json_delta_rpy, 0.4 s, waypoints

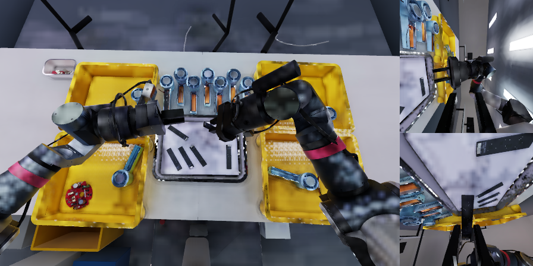R 309 -48 121, -1 62 -79, -99 11 10, 19. L 299 43 228, 18 -98 -6, 0 -6 100, 28. Camera 137 -11 622, 28 1 -96, 3 -100 0

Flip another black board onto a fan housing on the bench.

{"right": {"position": {"x": 13.2, "y": 20.9, "z": 53.7}, "rotation": {"roll": 17.8, "pitch": 33.0, "yaw": -20.2}, "grip": 0.00}, "left": {"position": {"x": -3.9, "y": -3.4, "z": 5.6}, "rotation": {"roll": -2.9, "pitch": 0.4, "yaw": 0.0}, "grip": 0.60}}
